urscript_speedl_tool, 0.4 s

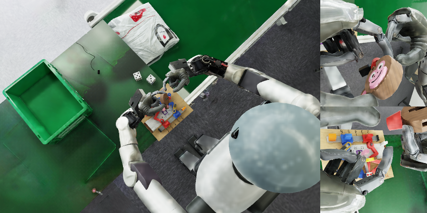R 43 976 263, -25 4 -97, -89 39 24, 32, tips 92 98 105, 39 145 135, 15 103 70, -4 109 76, -20 105 68. L 7 952 205, 98 -20 -9, -16 -35 -92, 52, tips 98 -98 97, 41 -158 135, 15 -102 70, -3 -112 70, -17 -107 70. Camera 1236, -1 98 18, 100 1 0

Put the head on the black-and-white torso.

speedl(in_tool([-0.001, 0.001, -0.021, 0.00, -0.01, 0.00]), a=5) # right
rq_move(151) # right
set_thumb([0.000, 0.000, 0.000]) # right
set_index([0.000, 0.000, 0.000]) # right
set_middle([0.000, 0.000, 0.000]) # right
set_ring([0.000, 0.000, 0.000]) # right
set_little([0.000, 0.000, 0.000]) # right
speedl(in_tool([0.000, 0.000, 0.000, 0.00, 0.00, 0.00]), a=5) # left
rq_move(244) # left
set_thumb([0.000, 0.000, 0.000]) # left
set_index([0.000, 0.000, 0.000]) # left
set_middle([0.000, 0.000, 0.000]) # left
set_ring([0.000, 0.000, 0.000]) # left
set_little([0.000, 0.000, 0.000]) # left
